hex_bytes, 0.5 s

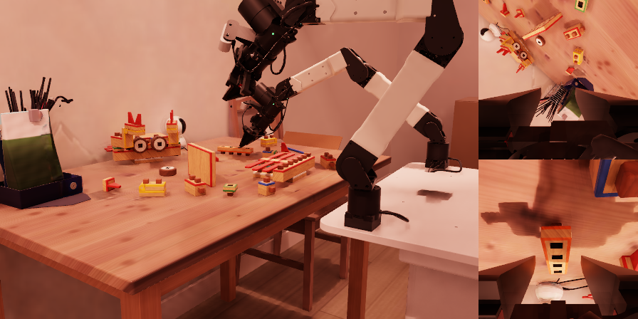R 21 289 1621, -57 79 22, -37 -1 -93, 53. L -21 63 1021, -55 64 53, -12 57 -81, 47. Camera 334, 0 21 98, 100 0 0

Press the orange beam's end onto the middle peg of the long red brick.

7FD7F680980480C7FB648800800800800800800746
